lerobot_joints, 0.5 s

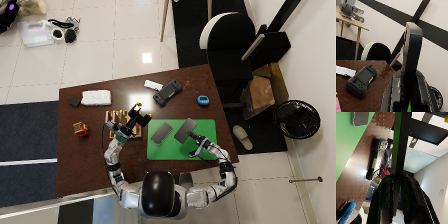R joints -25 -60 18 11 -56 -43 -12, 321 -143 135, 62 74 -26, 1 32 95, 8. L joints -31 35 23 -14 -69 44 -17, 365 144 285, 79 -58 22, -61 -68 41, 10. Camera 73 -29 1151, 35 1 -94, 0 -100 -1
{"right_j1.pos": -25.2, "right_j2.pos": -59.8, "right_j3.pos": 18.5, "right_j4.pos": 11.0, "right_j5.pos": -55.7, "right_j6.pos": -42.7, "right_j7.pos": -12.3, "right_grip.pos": 10, "left_j1.pos": -31.3, "left_j2.pos": 35.2, "left_j3.pos": 22.6, "left_j4.pos": -14.2, "left_j5.pos": -69.0, "left_j6.pos": 44.0, "left_j7.pos": -16.9, "left_grip.pos": 13}

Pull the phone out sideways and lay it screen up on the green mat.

{"right_j1.pos": -21.1, "right_j2.pos": -53.7, "right_j3.pos": 16.7, "right_j4.pos": 2.5, "right_j5.pos": -48.0, "right_j6.pos": -25.5, "right_j7.pos": 5.9, "right_grip.pos": 0, "left_j1.pos": -27.1, "left_j2.pos": 28.3, "left_j3.pos": 19.6, "left_j4.pos": -16.1, "left_j5.pos": -46.6, "left_j6.pos": 22.9, "left_j7.pos": -14.8, "left_grip.pos": 0}
